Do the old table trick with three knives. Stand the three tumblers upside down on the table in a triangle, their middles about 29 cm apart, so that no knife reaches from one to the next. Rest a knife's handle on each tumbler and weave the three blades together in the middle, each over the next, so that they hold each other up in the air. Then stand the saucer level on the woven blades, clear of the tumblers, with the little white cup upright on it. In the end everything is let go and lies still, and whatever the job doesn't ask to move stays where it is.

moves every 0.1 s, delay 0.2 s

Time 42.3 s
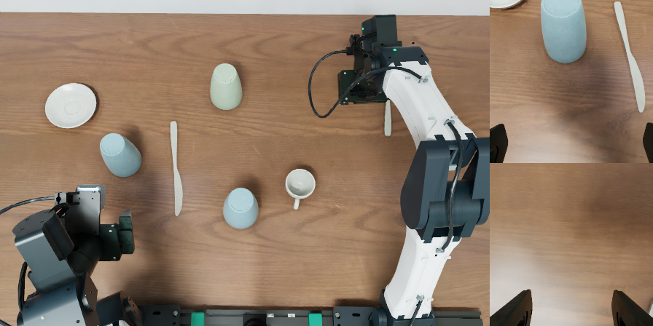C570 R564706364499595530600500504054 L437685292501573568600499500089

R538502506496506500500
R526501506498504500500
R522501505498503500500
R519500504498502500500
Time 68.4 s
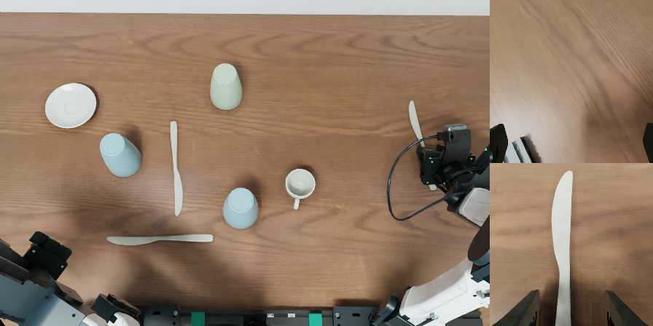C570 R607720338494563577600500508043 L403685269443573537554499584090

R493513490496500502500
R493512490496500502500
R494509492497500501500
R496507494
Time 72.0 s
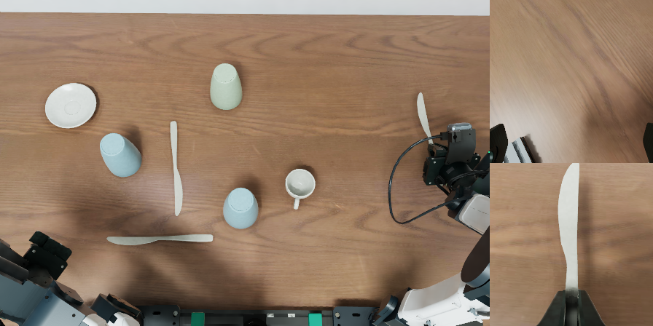C570 R607712337497559581600496507010 L403685269443573537554499584090

R502493505
R501495503
R501496502
R500498501
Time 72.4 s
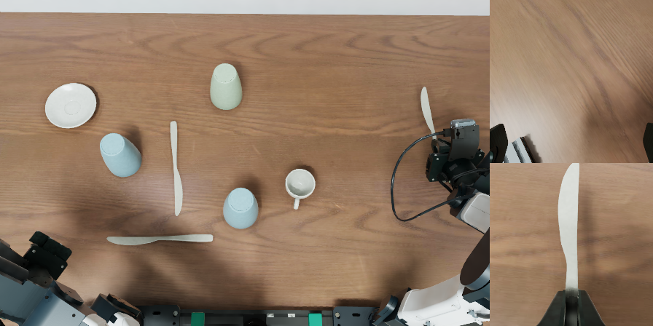C570 R608710338498557582600493507010 L403685269443573537554499584090

hold
hold
hold
hold
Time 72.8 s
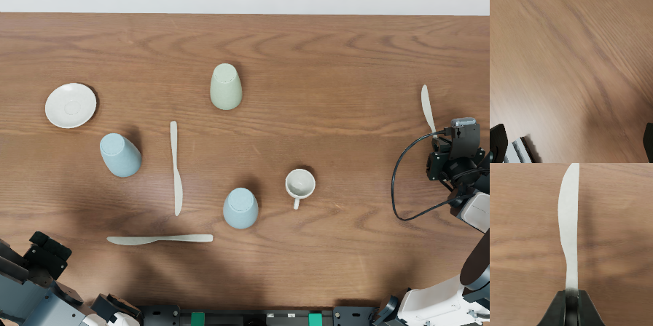C570 R608709339497556583599493508010 L403685269443573537554499584090

R496499499
R491498499
R477496496499498500491
R464497493497497501491
R454501489495497503491
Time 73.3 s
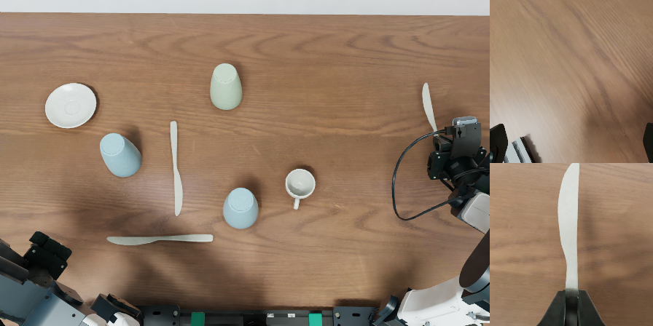C570 R607707339498554584599492508010 L403685269443573537554499584090

R453506486494498504491
R461510485493500504491
R463511484493501504491
R461510484492501503491
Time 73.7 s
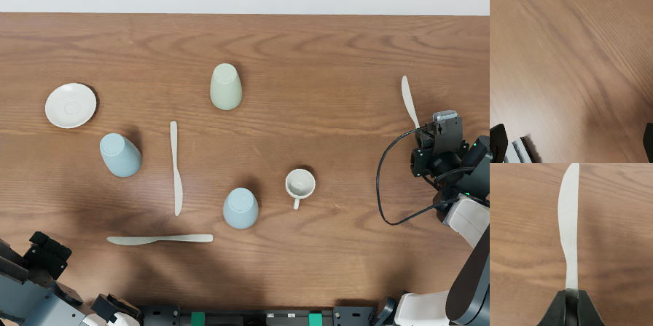C570 R592701339491552585598491517010 L403685269443573537554499584090

R465510485493501503491
R465509486493501502491
R465510485492501502491
R467511484492501502491
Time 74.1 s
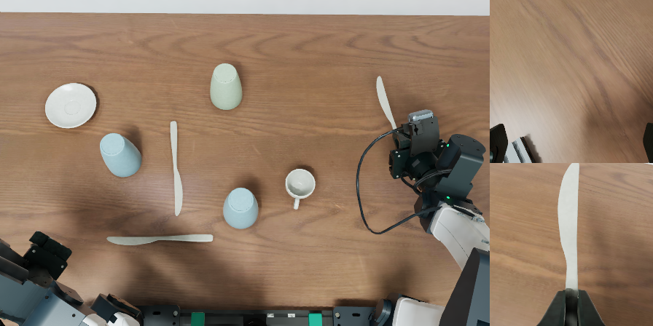C570 R579698338486553584597492521010 L403685269443573537554499584090

R468510485493502502491
R466511485493502502491
R469512485492502502491
R470511485492503501491
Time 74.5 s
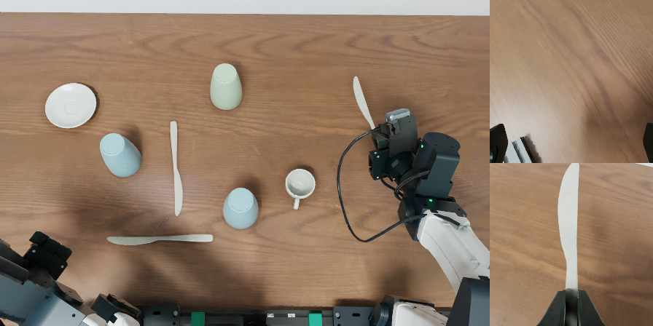C570 R566695336480554582596494527010 L403685269443573537554499584090

R469510485493503500491
R473508488494503500491
R473506490495503500491
R471504491495503500491
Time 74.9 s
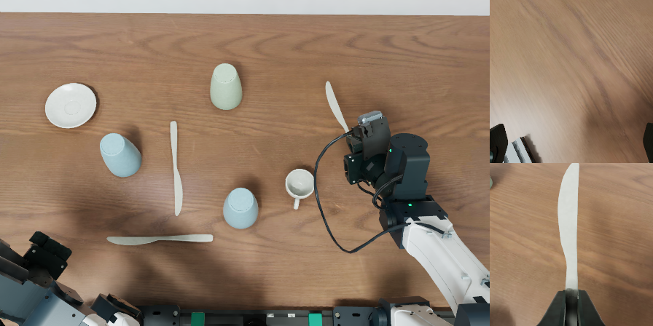C570 R552695333475556579595497532010 L403685269443573537554499584090

R472500493496502500491
R472495496497503500491
R470493497498503500491
R472495497498503500491
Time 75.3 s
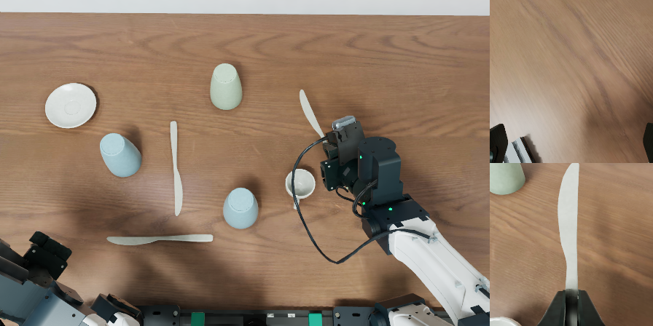C570 R541694330472560575593499536010 L403685269443573537554499584090

R472497497497503499491
R470499496496503499491
R472501497496503498491
R471502497496503498491
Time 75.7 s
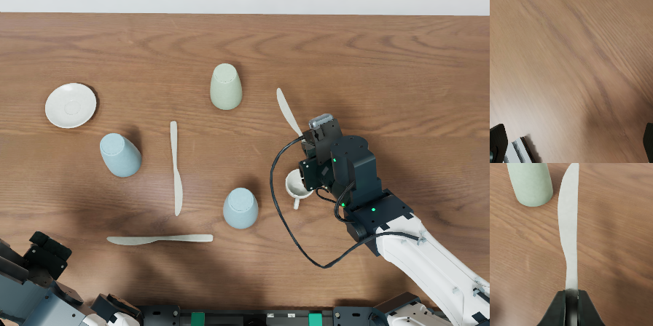C570 R530690328468559574592500540010 L403685269443573537554499584090

R470503496496502498491
R472503497497502498491
R471503497497502498491
R469503497496502497491
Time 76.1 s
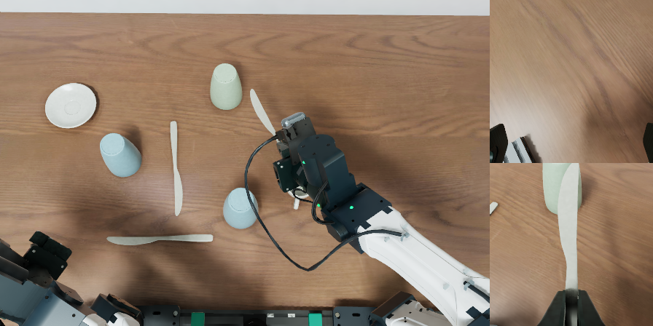C570 R517687327464560572590502544010 L403685269443573537554499584090

R471503497497502497491
R470502497497502498491
R470503497497502497491
R471504497497502497491
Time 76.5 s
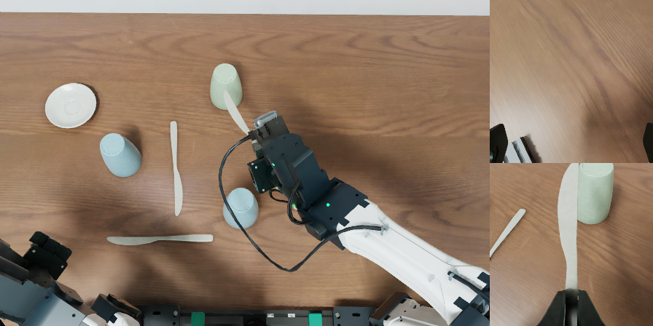C570 R504684325461561569588503548010 L403685269443573537554499584090

R483507499498503497491
R488508499498504497491
R489509499498503496491
R486508499498503496491
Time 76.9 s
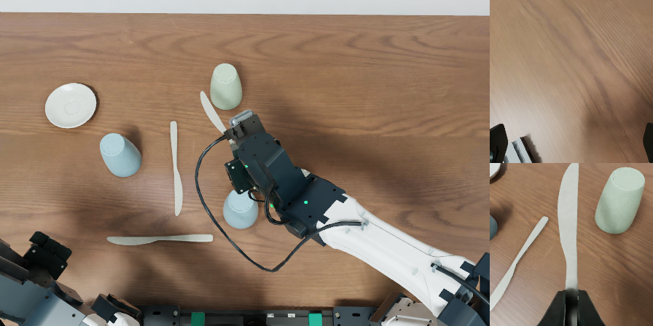C570 R496682324458561567587504550010 L403685269443573537554499584090

R488508499498503497491
R491509500498503497491
R493511500498503496491
R494511499499503496491
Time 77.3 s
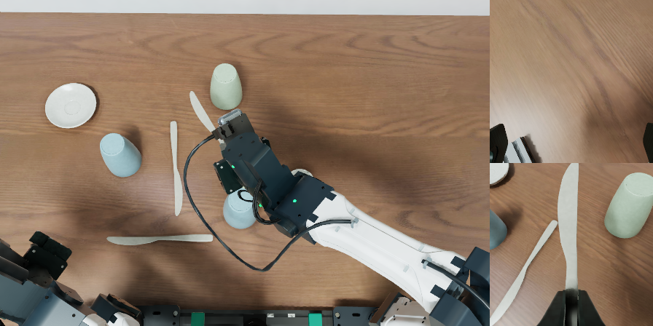C570 R491681323457561566586505551010 L403685269443573537554499584090

R493511499499503496491
R493511499499503496491
R495511500498503496491
R499512500498503496491
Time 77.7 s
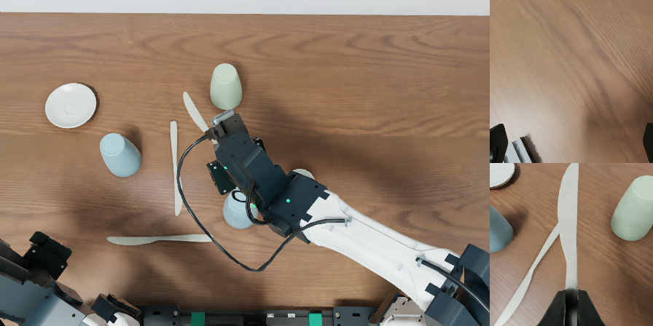C570 R488680323456561566586505552010 L403685269443573537554499584090

R501512501499503496491
R501513500499503496491
R501513500499503496491
R502513500499503496491
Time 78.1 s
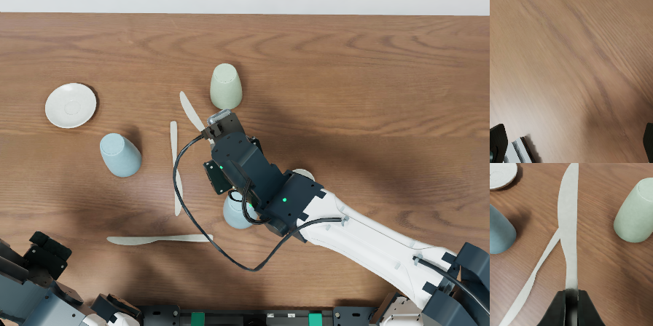C570 R487680323456562566585505552010 L403685269443573537554499584090

R502511501499503496491
R502507501499503497491
R501503501
hold
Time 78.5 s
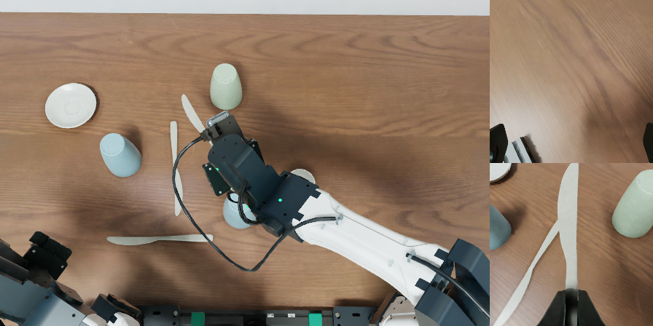C570 R487683323460564566587503550010 L403685269443573537554499584090

hold
hold
hold
hold
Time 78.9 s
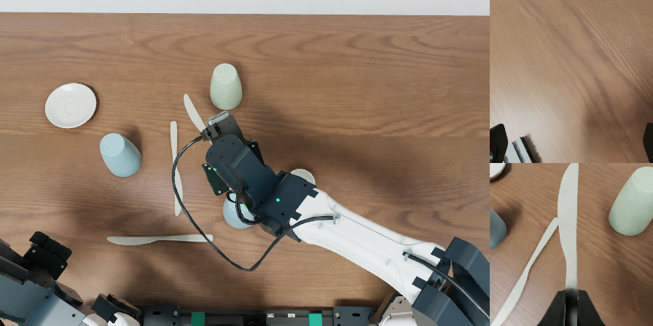C570 R487683323461564566587502549010 L403685269443573537554499584090

L503502504500502500500
L507503508499503499500
L516508518498507497495
L522512524498508496495
L516511516498503496500
L516515514497501495493
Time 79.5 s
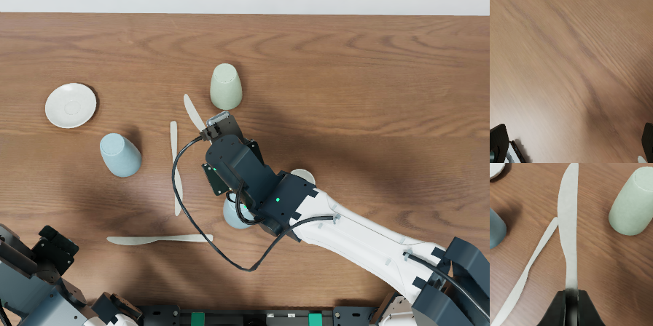C570 R487683323461564566587502549010 L407685274447573543562500578087

L519517518495503494494
L520518520495504494500
L520518521495504495493
L521516524496504496494
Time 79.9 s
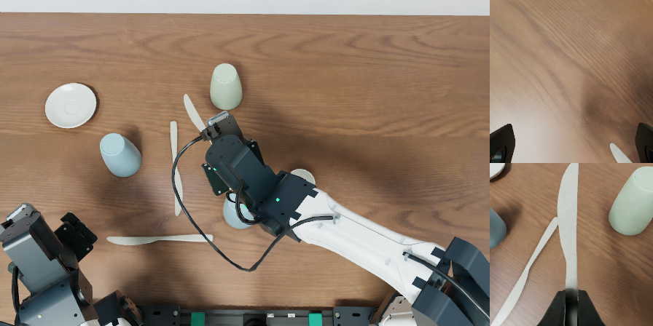C570 R487683323461564566587502549010 L416689283457578546573500569080

L520515522496504496500
L521516522496504496493
L523514525497506496494
L522512524497506497500
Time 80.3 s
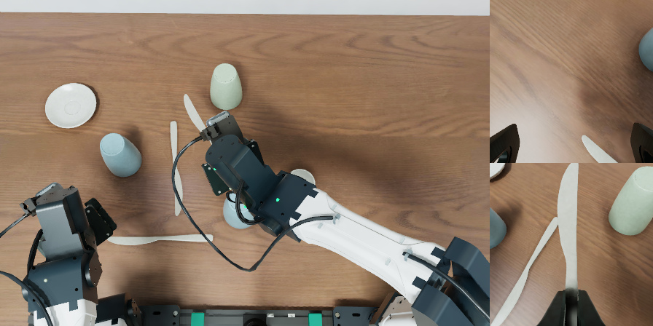C570 R487683323461564566587502549010 L423693290464581546579500561072

L522512525496507497493
L524509529497508497494
L523505529498508497500
L525503531499509497493
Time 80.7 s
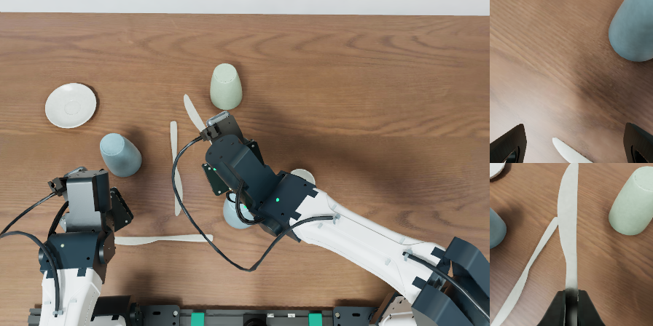C570 R487683323461564566587502549010 L431699298472586543585501552063

L528503534499510496494
L527503532498509496500
L528504532497510496492
L530504535498512496494
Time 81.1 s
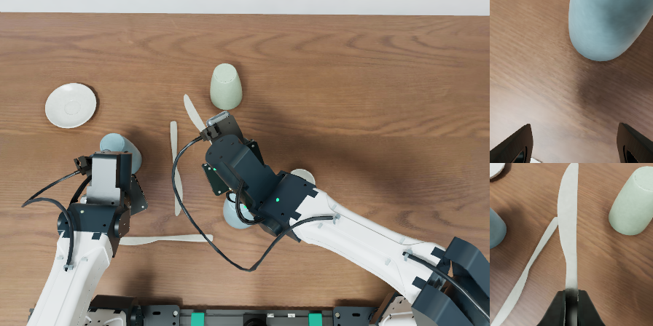C570 R487683323461564566587502549010 L438702306478588541591502542056

L529505533498512496500
L530506532497513496493
L530506532497513497494
L530505532497513497500
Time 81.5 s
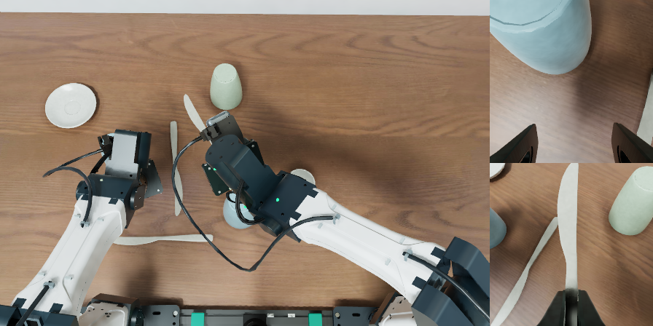C570 R487683323461564566587502549010 L446706315485591539595502532048

L522502522498509497500
L519501519499508498494
L518501519499507498494
L518502519499508498500
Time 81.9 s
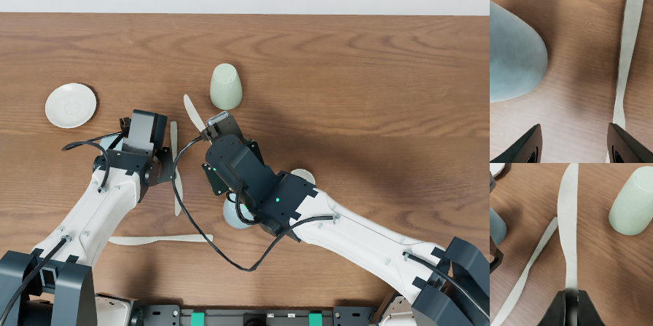C570 R487683323461564566587502549010 L453708323491593536598501521041

L517503517499507498500
L515502514499506498500
L514501514500505498500
L513500513500505498500
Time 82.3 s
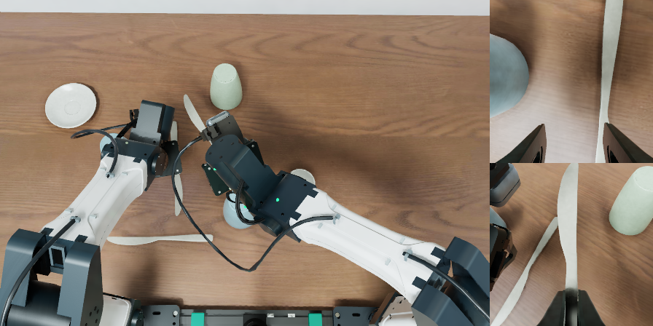C570 R487683323461564566587502549010 L456709327493594534599501516038

L513500513500505499500
L513501513500505499500
L512501510499504499500
L509501508500503498500
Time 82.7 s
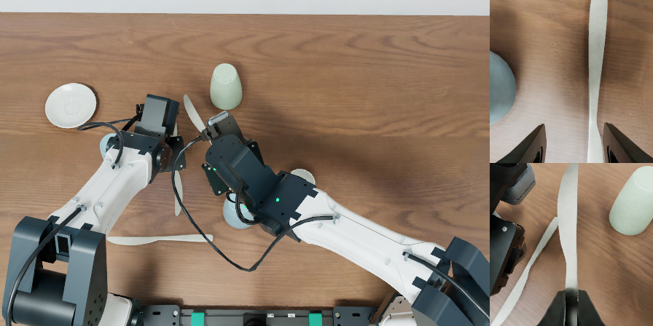C570 R487683323461564566587502549010 L458710329494594534599501513038

L508500506
L507500505
L506500505
L506500505
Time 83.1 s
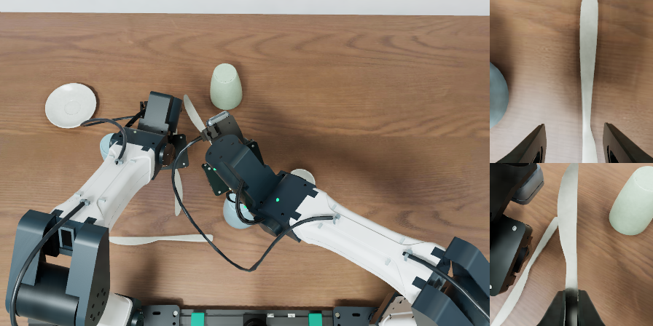C570 R487683323461564566587502549010 L459710330495594533599501511038

L505499505
L504499504
L502499502
hold
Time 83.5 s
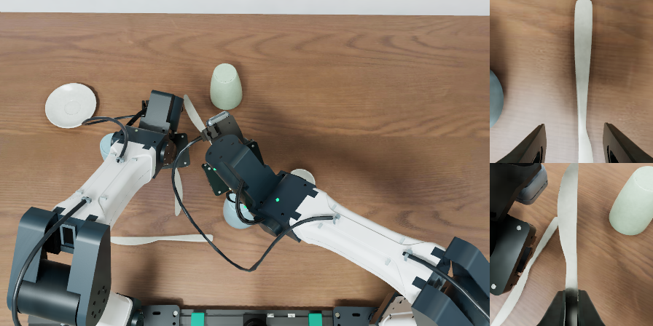C570 R487683323461564566587502549010 L460710331497594533600500510038

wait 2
L501506501
L501511503500501501500
L501520500
L500525497497501501500
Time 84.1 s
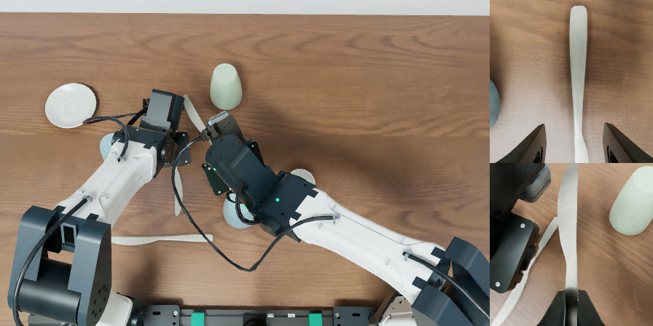C570 R487683323461564566587502549010 L461711333498594535600499509038

L499527492495501502500
L497523487494500502500
L496521485495500502500
L495519486496500501500
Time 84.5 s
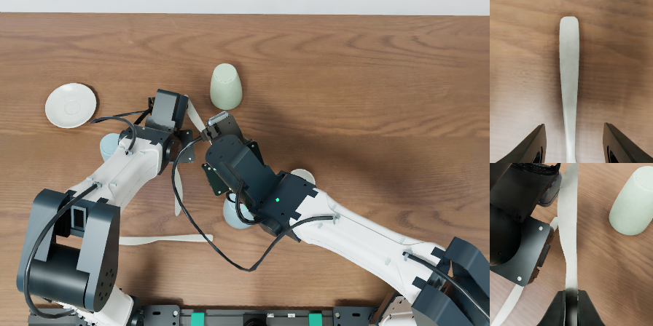C570 R487683323461564566587502549010 L462715335498593536600499508038

L495520485495500502500
L495521484494500502500
L495517485495499502500
L495516485495499501500
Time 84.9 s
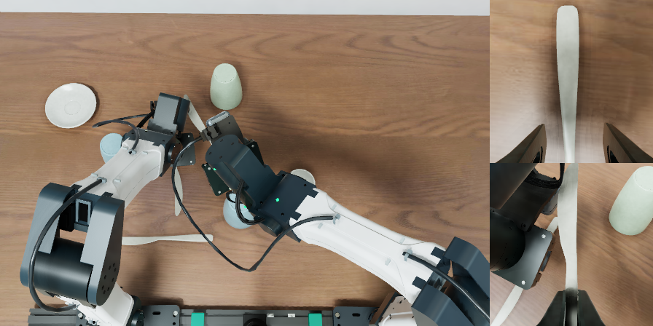C570 R487683323461564566587502549010 L462719335498594535600499508038

L495517485496500501500
L495519485495500501500
L495517484495500502500
L495514486495499502500
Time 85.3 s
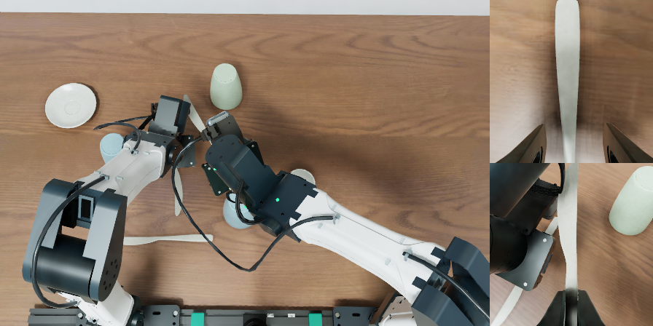C570 R487683323461564566587502549010 L462720335498594535600499508038

L495511487496499501500
L496510487496499501500
L496509487496500501500
L496509487496500501500
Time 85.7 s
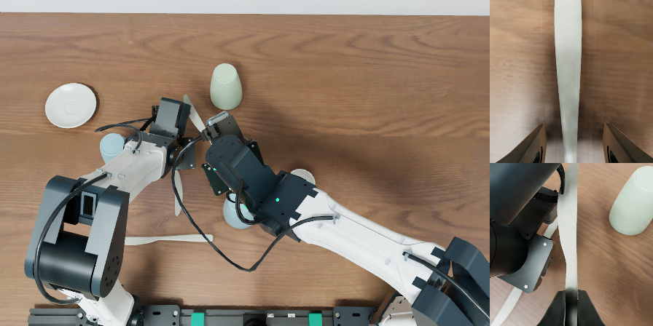C570 R487683323461564566587502549010 L462722334498594534600500508038

L496509488497500501500
L496509488497499501500
L496509487496499501500
L496509487496499501462
L496509488496499501462
L498509488496500500486
L499509488496500500491
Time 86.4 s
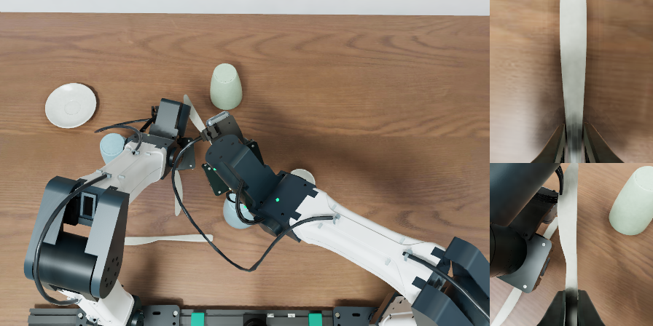C570 R487683323461564566587502549010 L461722334496594534600501508012

L499509488495500500491
L499509488495500500491
L499509488496500500491
L499509489496500500491
L499509488495500500491
L499509488495500500491
L499509488495500499491
L499509489496500499491
L499509489495500500491
L499509488495500500491
L499505490497500499491
L500501491
L500491494501500498491
L501480498505500497491
L502470501508500497491
L503461509511500496491
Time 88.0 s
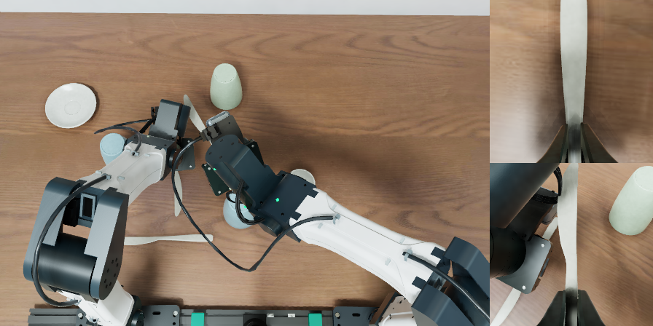C570 R487683323461564566587502549010 L461722332497594534600501508010

L503461512511500497491
L502468510509499498491
L501476508507499499491
L501479508506499499491
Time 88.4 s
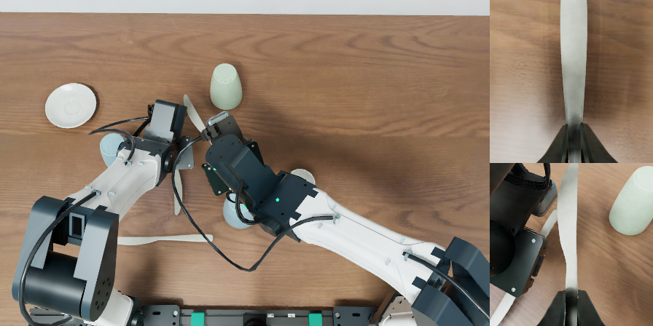C570 R487683323461564566587502549010 L462716333499592540600498507010

L501480507506499499491
L501481507506499499491
L501481507506499499491
L501481507506499499491
L501485506505499499491
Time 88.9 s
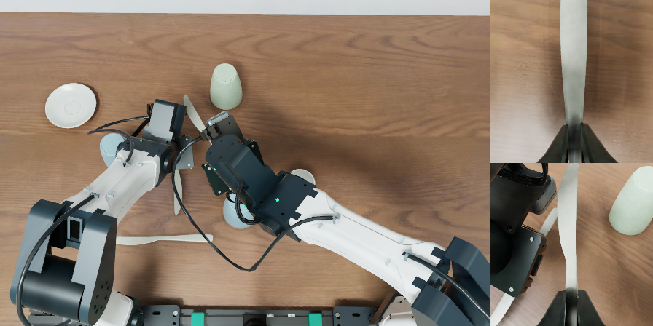C570 R487683323461564566587502549010 L462715334499591541600497507010

L500491505503499499491
L500495504
L500496503
L500497503
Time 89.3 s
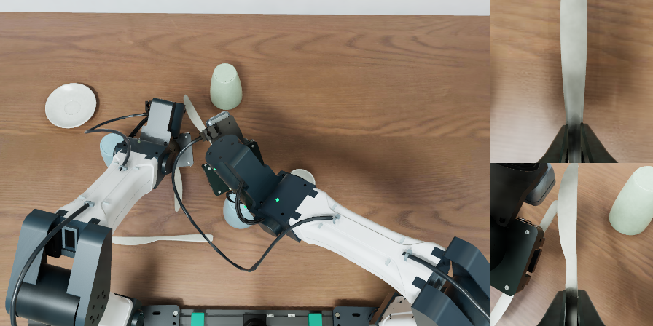C570 R487683323461564566587502549010 L462711334500590544600496507010

L500497503
L500497503
L500497503
L500497502
L500498501
